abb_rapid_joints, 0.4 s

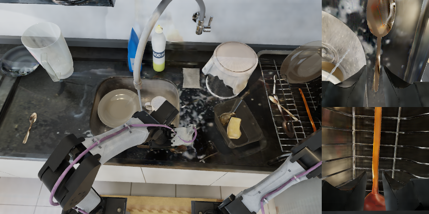R joints -51 138 130 -59 -25 -52, 375 -619 88, 55 0 -84, 9 -99 5, 25. L joints -41 95 60 -38 12 46, 239 8 45, 8 -35 -94, -100 -3 -7, 24. Camera -32 0 849, 48 1 -88, 4 -100 1
T_ROB_R: MoveAbsJ [-51.1,138.1,129.9,-59.4,-25.3,-51.8], vmax, fine, tool0;
T_ROB_R: g_MoveTo 24.7;
T_ROB_L: MoveAbsJ [-40.8,95.3,59.8,-37.6,12.4,46.2], vmax, fine, tool0;
T_ROB_L: g_MoveTo 24.3;

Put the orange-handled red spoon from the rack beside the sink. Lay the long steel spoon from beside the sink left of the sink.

T_ROB_R: MoveAbsJ [-52.1,139.0,130.4,-60.0,-24.0,-51.2], vmax, fine, tool0;
T_ROB_R: g_MoveTo 25.0;
T_ROB_L: MoveAbsJ [-41.6,94.8,61.3,-37.7,13.3,47.3], vmax, fine, tool0;
T_ROB_L: g_MoveTo 25.0;
